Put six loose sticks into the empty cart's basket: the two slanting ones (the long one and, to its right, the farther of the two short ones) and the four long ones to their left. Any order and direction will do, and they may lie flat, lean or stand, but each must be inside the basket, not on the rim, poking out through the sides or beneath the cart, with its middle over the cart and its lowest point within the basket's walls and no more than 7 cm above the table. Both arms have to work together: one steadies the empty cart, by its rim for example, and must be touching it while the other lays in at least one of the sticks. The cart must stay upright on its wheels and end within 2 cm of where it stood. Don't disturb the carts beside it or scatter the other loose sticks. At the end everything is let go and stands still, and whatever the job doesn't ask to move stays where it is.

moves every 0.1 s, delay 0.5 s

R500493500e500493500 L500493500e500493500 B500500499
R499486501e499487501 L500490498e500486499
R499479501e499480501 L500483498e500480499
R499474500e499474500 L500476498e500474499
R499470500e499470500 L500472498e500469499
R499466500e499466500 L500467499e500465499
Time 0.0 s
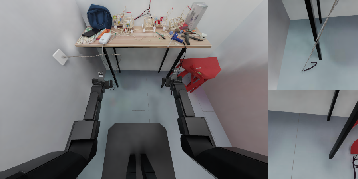C560 R572627352507554584599488499099e578603234 L435628348489554583599515503099e431603230

R499461501e499462500 L500463500e500462500
R499458501e499458500 L499461500e500458499
R500458501e499454500 L498461499e500454499
R500458501e498450500 L498460499e501450498
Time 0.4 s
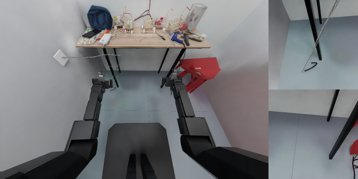C560 R572626352507554584599488499099e578603234 L435627348489554583599515503099e431603230

R499458501e496447500 L499460500e502446498
R499457502e495443499 L500461500e504443498
R499457502e494439499 L501461500e505439498
R500456503e494435499 L502460500e506435498
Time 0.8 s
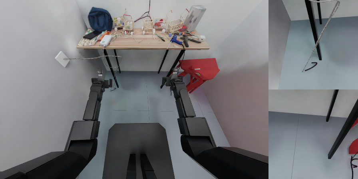C560 R575631351508555583599488499099e582609234 L438631347489555583599515503099e434609230

R499463503e493439499 L502466501e507439498
R499469503e491442499 L501473501e508442498
R499469502e491438498 L501472501e508438498
R499472501e491441498 L500475500e508441498
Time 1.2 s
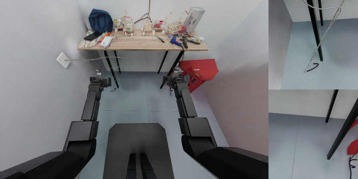C561 R573624350508555583599488499099e581606233 L435625345489555582599515504099e431606229

R499468502e491437498 L501471501e508437498
R499471502e491440498 L501474500e508440498
R499467502e491436498 L501470501e508436498
R499470502e491439498 L500473501e508439498
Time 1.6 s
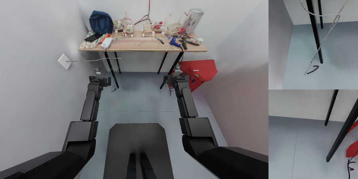C560 R574620354508554584599488498099e581604237 L435620350489554583599515503099e430604233

R499472502e491442498 L501476501e509442498
R500469502e491438498 L500472501e509438498
R500472502e491441498 L500475500e509441498
R499468502e491437498 L500471501e509437498
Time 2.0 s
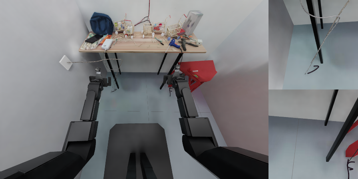C561 R575620346508554584599488499099e583604230 L437620342489555583599515503099e431604226

R500471502e491440498 L500474500e509440498
R500467502e491436498 L500470501e509436498
R500470502e491439498 L500473501e509439498
R500472502e491442498 L500476501e509442498
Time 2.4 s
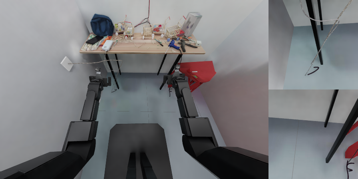C560 R572624351507554584599488499099e581608235 L434624347489555583599515504099e429608230

R500468502e491438498 L500472501e509438498
R500472501e491441498 L500475500e509441498
R500468502e490437498 L500471501e509437498
R500471502e490440498 L500474500e509440498
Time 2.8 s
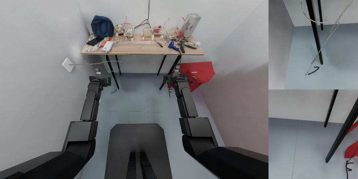C561 R573622352508554584599488499099e581606235 L435623347489555583599515504099e430606231

R500467502e490436498 L500470501e509436498
R500470502e490439498 L500473501e509439498
R500472502e490442498 L500476501e509442498
R500469502e491438498 L500472501e509438498
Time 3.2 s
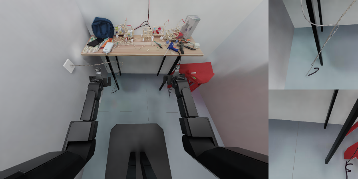C560 R568624348508554584599488498099e576608231 L430624345490555583599515503099e424607228

R500472501e491441498 L500475500e509441498
R500468502e490437498 L500471500e509437498
R500471502e491440498 L500474501e509440498
R500467502e490436498 L500470501e509436498
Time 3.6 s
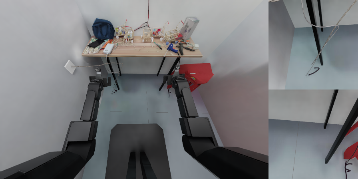C561 R575620352508554584599488499099e583604236 L437621349489555583599515503099e431604232

R500470502e490439498 L500473501e509439498
R500473502e490442498 L500476501e509442498
R500469502e491438498 L500472501e509438498
R500472501e491441498 L500475500e509441498
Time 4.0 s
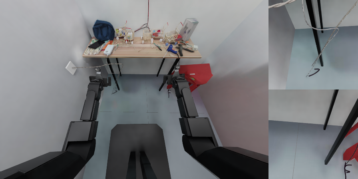C561 R575621351508554584599488499099e584605234 L438621347489555583599515503099e432604230

R500468502e490437498 L500471500e509437498
R500471502e490440498 L500474500e509440498
R500467502e490436498 L500470501e509436498
R500470502e491439498 L500473501e509439498
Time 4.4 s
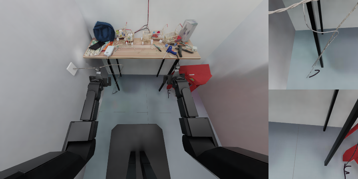C561 R576621348508554584599488499099e584605232 L438622344489554583599515503099e433605228

R500472502e490442498 L500476501e509442498
R500469502e490438498 L500472501e509438498
R500472502e491441498 L500475500e509441498
R500470502e491439498 L500473500e509439498
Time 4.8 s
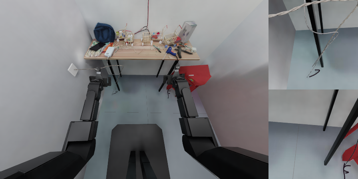C561 R574622349508554584599488499099e582606232 L436623345489555583599515503099e430606228

R500473502e491442498 L500476500e509442498
R500475502e490445498 L500479501e509445498
R500479501e491448498 L499482500e509448498
R500482501e491451498 L500485499e509451498
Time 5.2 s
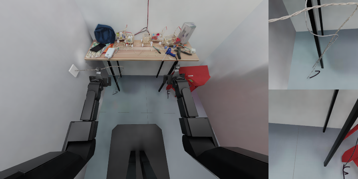C561 R573622349508554584599488499099e581606232 L435622345489555583599515503099e430605228

R500484500e491454498 L500485499e508454498
R500484500e492457498 L501486499e508457498
R500483500e492460498 L501486499e508460498
R499483500e492463498 L502485499e508463498
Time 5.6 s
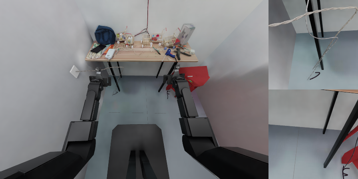C561 R570620351506553585599488500099e579604234 L432621345489554584599515504099e428604228

R499483500e493465499 L503484499e508466499
R500484500e495468499 L502484500e506468499
R501484500e497471499 L500483500e504471499
R500483499e497473499 L499483500e503473499
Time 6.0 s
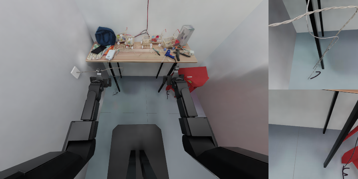C560 R580623356507554584599488500099e588604238 L441623351489554583599515503099e436603234

R500483500e498476499 L499483500e502476499
R500482500e499479500 L499483500e501479499
R500484500e499482500 L499484500e501482499
R500486500e499485500 L499486500e501485500
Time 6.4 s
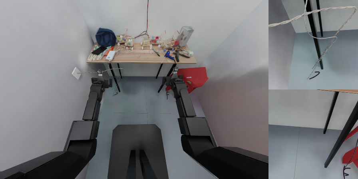C561 R571630347507554584599489498099e578608229 L434631344490554583599515502099e429608226

R500489500e500488500 L499489500e501488500
R500492500e500491500 L500492500e501491500
R500495501 L500495501
R499497501 L500497501
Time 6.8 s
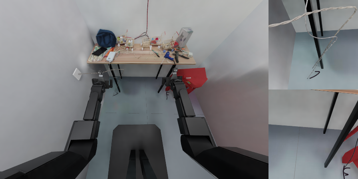C560 R573627354507554584599489499099e580604236 L436628349490555583599515503099e432604232

hold
hold
R492495496501496500460 L504492493499501499481
R485492491501492501460 L507485485498503499481
